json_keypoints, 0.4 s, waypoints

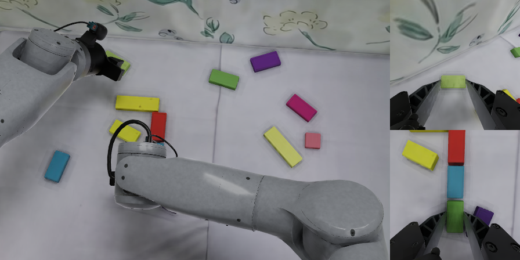R 366 80 16, 17 0 -99, 1 -100 0, 29. L 623 195 44, 48 -25 -84, -46 -89 0, 49. Camera 112 -24 1097, 33 2 -94, 8 -100 0
{"right": {"points": [346.0, 80.5, 134.4, 366.2, 104.9, 16.1, 366.7, 55.6, 16.3]}, "left": {"points": [564.8, 224.8, 144.9, 606.7, 164.2, 44.1, 638.4, 225.2, 44.1]}}

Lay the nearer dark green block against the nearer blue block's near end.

{"right": {"points": [346.0, 81.2, 135.4, 366.4, 116.0, 17.1, 367.1, 45.9, 17.4]}, "left": {"points": [564.7, 224.7, 144.8, 606.4, 163.7, 44.1, 638.5, 225.5, 44.0]}}
